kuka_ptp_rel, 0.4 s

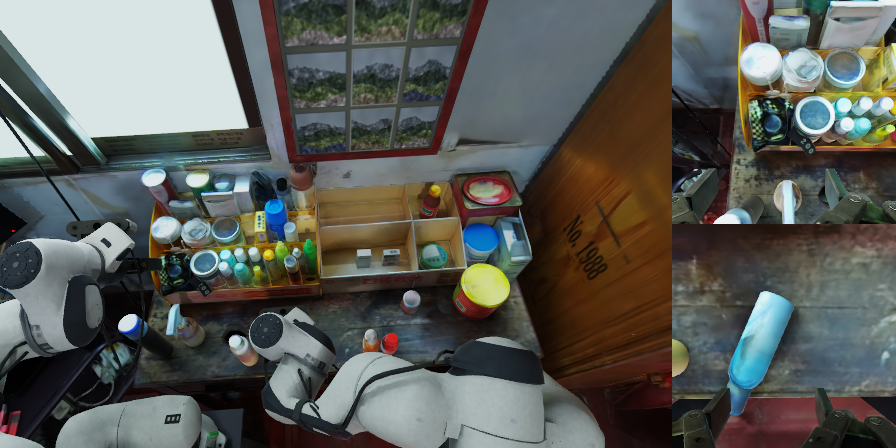R joints -53 -26 126 -130 22 142 56, 195 111 103, 13 -5 -99, 1 -100 5, 73. L joints 5 -64 5 -163 1 124 7, 343 442 387, 45 -1 -89, 1 -100 1, 88. Camera -93 -8 1179, 55 -2 -83, -7 -100 -2

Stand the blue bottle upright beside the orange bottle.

R: PTP_REL {A1 3.34, A2 -3.12, A3 -0.36, A4 -2.45, A5 6.64, A6 8.87, A7 11.57}
R: GRIP(73.0)
